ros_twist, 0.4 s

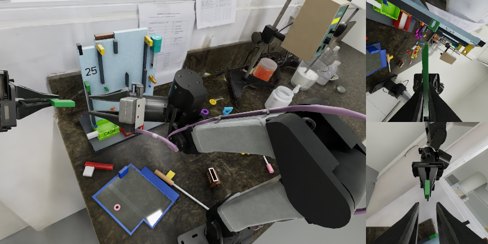R 287 -16 276, 26 96 6, 55 -20 81, 25. L 329 61 268, 17 -92 -35, 55 -21 81, 6. Camera -34 6 597, 54 -41 -74, -41 -89 20

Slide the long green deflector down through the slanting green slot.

right_twist: {linear: {x: 0.021, y: 0.036, z: 0.000}, angular: {x: 0.04, y: 0.02, z: -0.06}}
right_gripper: {position: 0.025}
left_twist: {linear: {x: 0.000, y: 0.000, z: 0.000}, angular: {x: 0.00, y: 0.00, z: 0.00}}
left_gripper: {position: 0.000}
